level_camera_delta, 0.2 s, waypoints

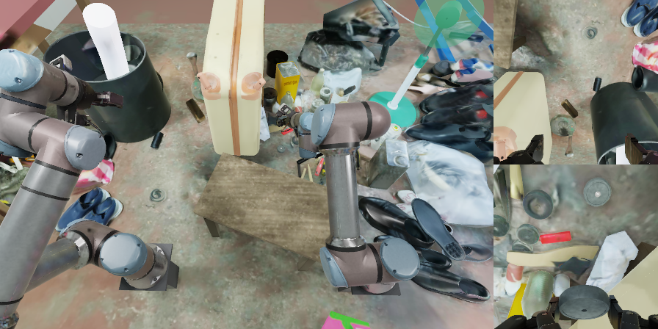R 183 1161 914, -22 74 63, -94 0 -34, 55. L -418 621 550, 4 86 50, -100 2 4, 88. Camera 1349, -1 87 49, 100 1 0

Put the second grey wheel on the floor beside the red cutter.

R492604497500496500459
